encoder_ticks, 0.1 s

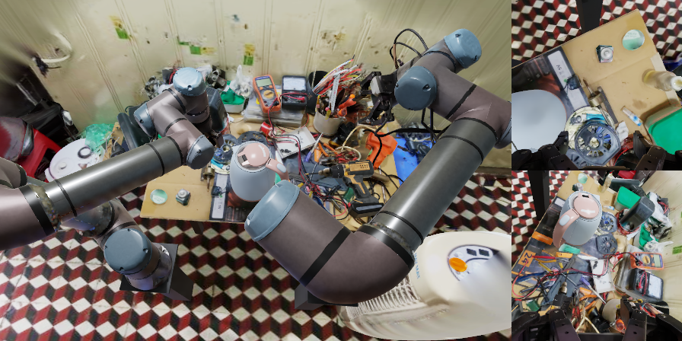R joints 50 -110 101 -77 -65 30, 407 -324 394, 23 36 -91, 90 27 33, 63. L joints 46 -104 122 -111 -86 -17, 382 148 214, 9 1 -100, 44 90 5, 83. Camera -194 -46 1069, 49 2 -87, 6 -100 2
2618,792,3202,1167,1312,2394,63,2576,865,3435,788,1065,1860,83

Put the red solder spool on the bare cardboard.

2618,792,3202,1167,1312,2394,63,2580,962,3247,884,1082,1840,84
